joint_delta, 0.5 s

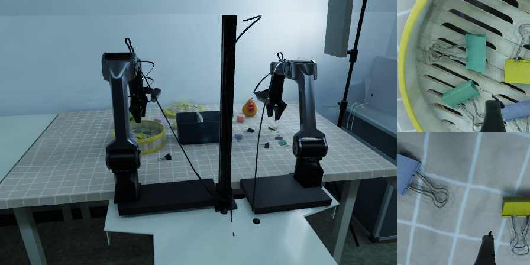R joints -7 123 -100 0 73 -108, 420 -341 73, 0 -1 -100, 97 23 -1, 51. L joints -5 105 -82 -2 66 103, 379 263 119, 10 -3 -99, -95 29 -10, 48. Camera -801 186 565, 90 -13 -41, -14 -99 0

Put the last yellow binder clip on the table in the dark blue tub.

R500500500500500500501 L507531500510504507501
